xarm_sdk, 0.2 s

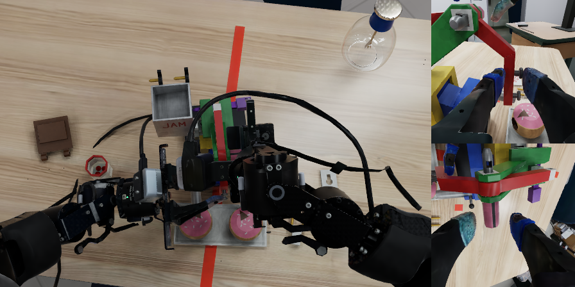R 283 -38 201, 44 15 -89, 87 17 46, 33. L 240 -8 143, 20 -97 12, -98 -21 0, 19. Camera 60 -25 895, 32 4 -95, 12 -99 0
right.set_servo_cartesian([283.5, -37.9, 201.2, 152.6, -3.3, 102.8])
right.set_gripper_position(304)
left.set_servo_cartesian([239.7, -7.8, 143.0, -1.0, -83.0, 102.9])
left.set_gripper_position(176)

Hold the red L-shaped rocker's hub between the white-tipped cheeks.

right.set_servo_cartesian([283.1, -37.8, 201.1, 152.5, -3.2, 102.8])
right.set_gripper_position(318)
left.set_servo_cartesian([239.8, -7.8, 142.9, -1.0, -83.1, 102.9])
left.set_gripper_position(28)
